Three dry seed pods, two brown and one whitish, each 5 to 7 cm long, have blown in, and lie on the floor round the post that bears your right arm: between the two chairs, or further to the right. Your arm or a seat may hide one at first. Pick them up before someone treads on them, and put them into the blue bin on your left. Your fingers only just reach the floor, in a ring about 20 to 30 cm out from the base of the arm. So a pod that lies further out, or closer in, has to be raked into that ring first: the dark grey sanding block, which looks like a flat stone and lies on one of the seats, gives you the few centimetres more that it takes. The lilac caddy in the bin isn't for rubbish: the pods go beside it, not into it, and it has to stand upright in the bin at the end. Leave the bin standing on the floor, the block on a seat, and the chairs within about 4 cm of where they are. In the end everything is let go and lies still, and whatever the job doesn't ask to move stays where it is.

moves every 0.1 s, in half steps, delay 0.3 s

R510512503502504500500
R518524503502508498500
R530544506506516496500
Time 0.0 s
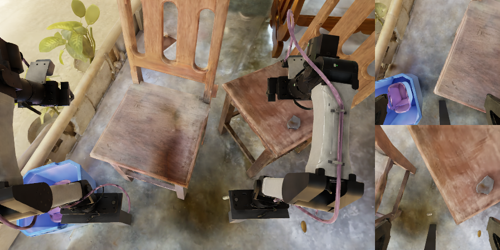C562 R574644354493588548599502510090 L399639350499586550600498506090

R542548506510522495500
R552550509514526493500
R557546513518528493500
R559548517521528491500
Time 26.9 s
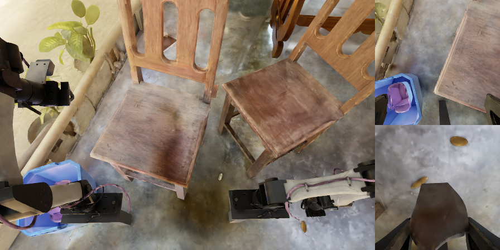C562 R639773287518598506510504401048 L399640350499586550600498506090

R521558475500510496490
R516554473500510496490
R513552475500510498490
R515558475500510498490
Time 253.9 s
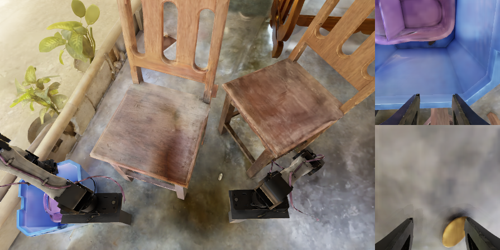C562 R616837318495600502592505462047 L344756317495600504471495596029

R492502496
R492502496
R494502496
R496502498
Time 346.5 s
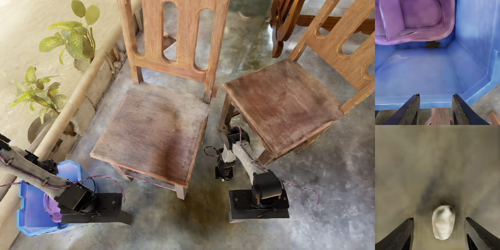C562 R552841339495600497600505506046 L344756317495600504472495596029

hold
hold
hold
hold
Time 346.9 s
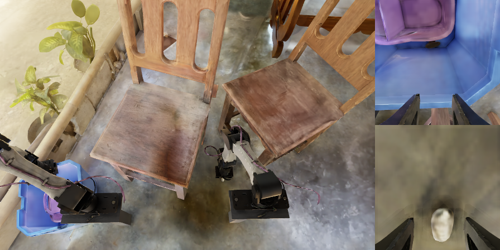C562 R552841340495600497600505506046 L344756317495600504472495596029

hold
R500500500500500500495
R500500500500500500495
R500500500500500500492
R500500500500500500492
R500500500500500500492
R500500500500500500492
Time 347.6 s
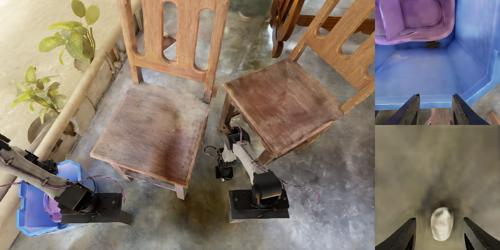C562 R553841339495600496600505506040 L344756317495600504472495596029

R500500500500500500492
R500500500500500500492
R500500500500500500492
R500500500500500500492
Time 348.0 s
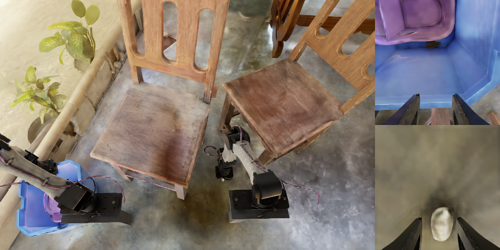C562 R553841339495600496600505506029 L344756317495600504472495596029

R500500500500500500492
R500500500500500500492
R500500500500500500493
R500500500500500500494
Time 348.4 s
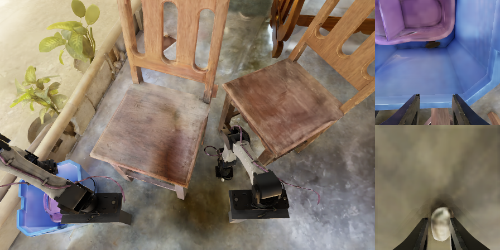C562 R553841339495600496600505506018 L344756317495600504472495596029

R500500500500500500495
R500500500500500500495
R500500500500500500506
hold
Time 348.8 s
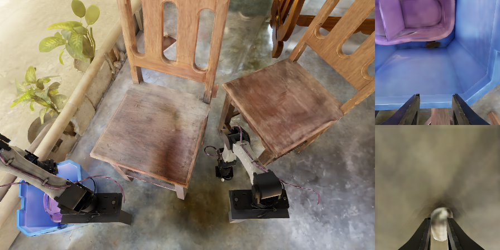C562 R552841339495600496600505506014 L344756317495600504472495596029

hold
hold
R500500500500500500509
hold
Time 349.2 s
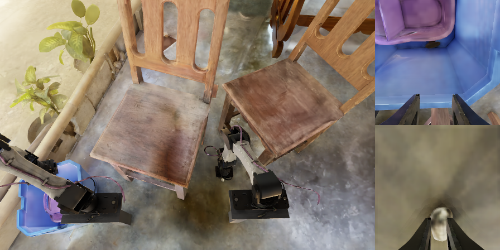C562 R553841339495600496600505506014 L344756317495600504472495596029

hold
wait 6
R500500500500500500514
hold
R498500500500500500496
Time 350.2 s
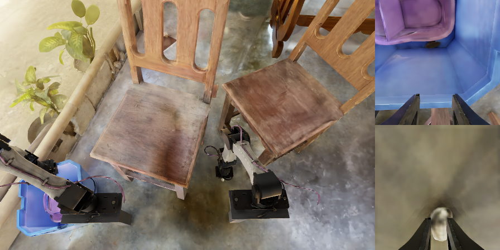C562 R553841339495600496600505506014 L344756317495600504472495596029

R498500500500500500492
R498500500500500500494
hold
hold
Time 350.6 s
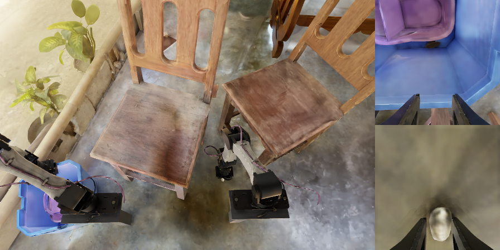C562 R553841339495600496600505506020 L344756317495600504472495596029

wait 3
R504500504
R507500510502500500500
R509500515
R511500515504500500500
R511500517
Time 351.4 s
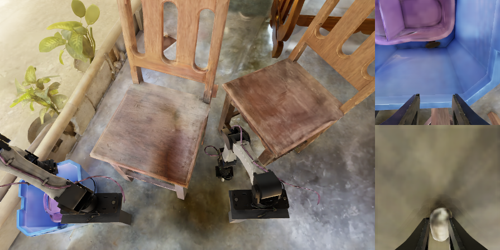C562 R553841340495600496600505506017 L344756317495600504472495596029

R511500515
R511500519504498500500
R513500517
R515500515504498500500
